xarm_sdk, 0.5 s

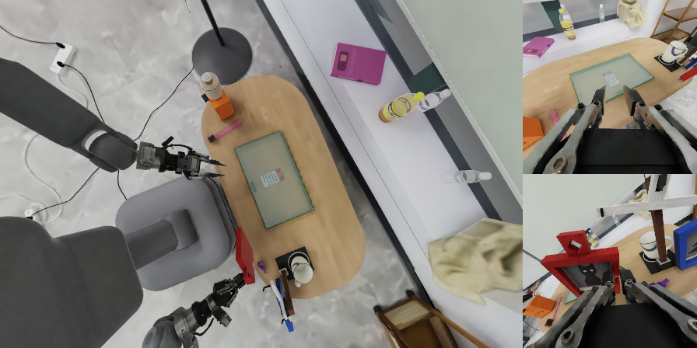R 256 -211 191, 93 17 -32, 1 -89 -45, 14. L 306 154 212, 72 -40 -57, -49 -87 0, 31. Camera 411 54 841, 2 6 -100, 93 -37 0
right.set_servo_cartesian([256.4, -210.7, 190.9, -124.9, -56.5, -49.7])
right.set_gripper_position(133)
left.set_servo_cartesian([306.1, 153.8, 211.9, 179.6, -55.4, -28.7])
left.set_gripper_position(302)

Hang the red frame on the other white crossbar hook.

right.set_servo_cartesian([264.8, -249.6, 196.1, -122.9, -56.5, -50.1])
right.set_gripper_position(0)
left.set_servo_cartesian([306.0, 153.9, 211.8, 179.6, -55.4, -28.7])
left.set_gripper_position(309)
